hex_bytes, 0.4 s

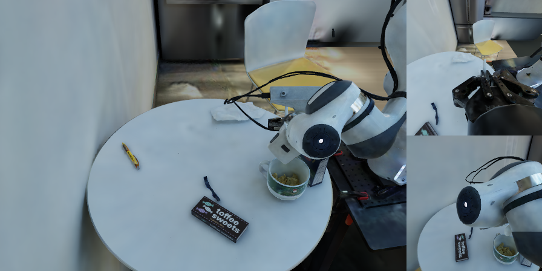R 244 710 799, 2 57 82, 100 -2 -2, 11. Camera 922, 1 69 72, 100 -1 0

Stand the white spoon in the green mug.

7E18727F77C886C856FFF
